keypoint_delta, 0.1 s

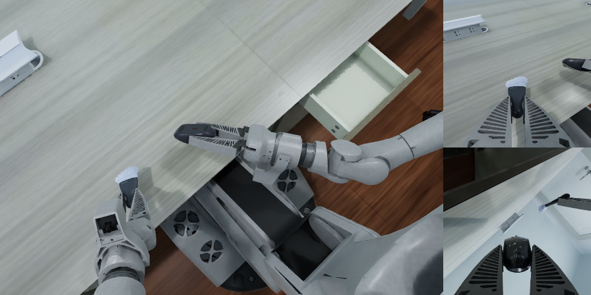R -54 728 238, -98 2 21, -17 -68 -72, 58. L -202 716 87, -20 76 62, 96 3 27, 24. Camera 816, 0 96 27, 100 0 0

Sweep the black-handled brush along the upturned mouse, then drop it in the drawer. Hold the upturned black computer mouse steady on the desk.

R511512497495466478506531529 L517495504490510483536512499
